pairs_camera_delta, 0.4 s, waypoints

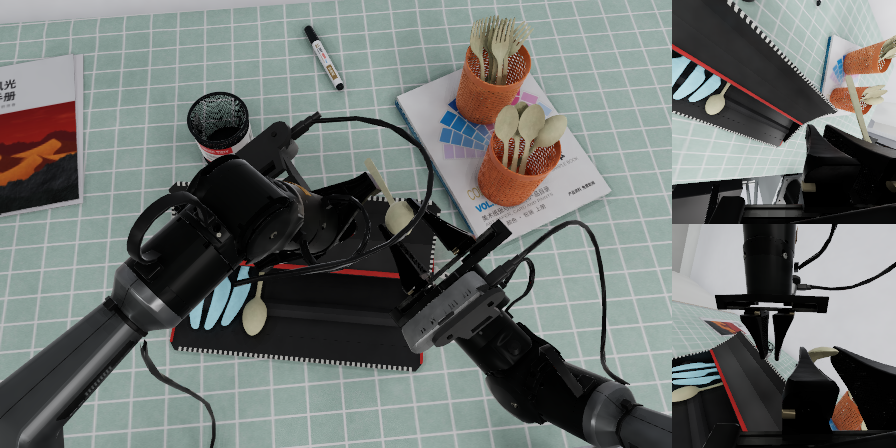R 69 -2 581, -62 -75 23, 71 -66 -24, 31. L 2 4 621, 34 7 94, 79 -56 -25, 15. Camera 785, -1 -38 -92

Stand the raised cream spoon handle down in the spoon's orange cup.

R: position x=+73 y=-62 z=-19 rotation rx=-24.2 ry=+7.4 rz=+11.7 grip=-31 | L: position x=-52 y=+38 z=+48 rotation rx=+10.3 ry=-8.7 rz=+17.5 grip=-1
